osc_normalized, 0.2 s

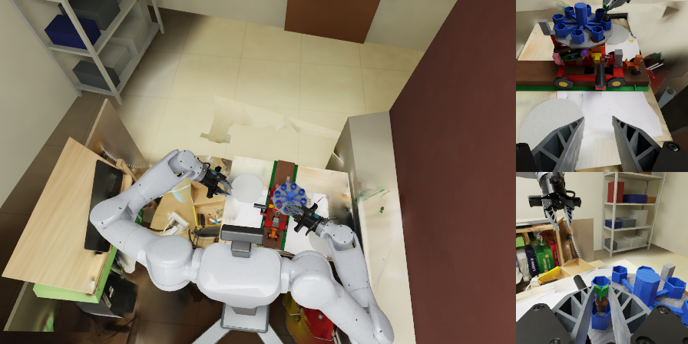R 325 -151 192, 55 79 -26, 82 -57 1, 12. L 369 109 191, -6 -71 -70, -100 9 0, 28. Camera -155 -47 1355, 48 3 -88, 10 -99 2

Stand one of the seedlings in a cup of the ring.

[0.000, 0.000, -0.007, 0.000, 0.000, 0.000, 0.81, 0.000, 0.000, 0.000, 0.000, 0.000, 0.000, 0.31]
